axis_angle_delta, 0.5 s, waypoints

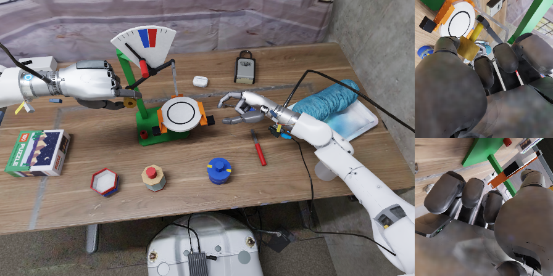R 546 -115 153, -9 90 -42, -99 -10 -1, 46, tips -48 -137 237, -46 -193 238, -14 -136 142, 7 -136 145, 23 -142 130. L 538 150 274, 35 -43 -83, 12 -86 49, 29, tips -36 145 230, -37 187 232, -12 139 144, 10 141 147, 28 145 133. Camera 98 -4 788, 50 -7 -86, -13 -99 0

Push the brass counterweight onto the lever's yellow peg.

right position: 0.0 0.0 0.0; rotation: -0.06 -0.11 0.99 0.1; gripper: 4.7; thumb: 0.0 0.0 0.0; index: 0.0 0.1 0.0; middle: 0.0 0.0 0.0
left position: 1.4 0.1 -0.2; rotation: 0.42 0.86 0.28 0.1; gripper: 0.0; thumb: 0.0 0.0 0.0; index: 0.0 -0.1 0.0
